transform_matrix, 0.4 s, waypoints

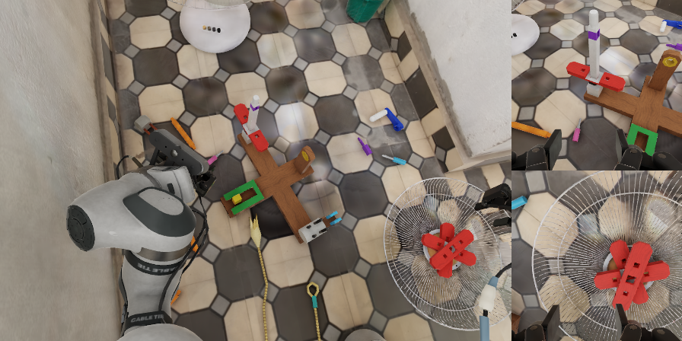R 299 -559 233, 0 22 -98, -78 -62 -13, 62. L 563 133 271, 45 -51 -73, -75 -66 0, 60. Camera 308 115 1003, 27 -14 -95, -21 -97 8
right matrix: 0.630 -0.777 -0.003 0.299 -0.758 -0.615 0.216 -0.559 -0.169 -0.134 -0.976 0.233; gripper: 0.062
left matrix: 0.482 -0.754 0.446 0.563 -0.553 -0.657 -0.513 0.133 0.680 0.001 -0.734 0.271; gripper: 0.060

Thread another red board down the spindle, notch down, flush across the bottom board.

right matrix: 0.407 -0.907 -0.107 0.257 -0.879 -0.421 0.225 -0.627 -0.249 0.002 -0.968 0.130
